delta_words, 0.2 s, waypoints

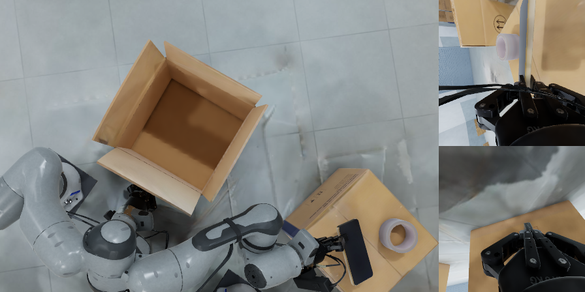R -190 1663 -74, 30 79 53, -70 -20 69, 0. L 416 1333 -214, 83 52 19, -51 85 -11, 13. Camera 1751, 4 100 4, 100 -4 0

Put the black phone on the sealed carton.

R right 0 tipaway 0 L right 15 down 18 away 5 ccw 3 tipright 3 close 13
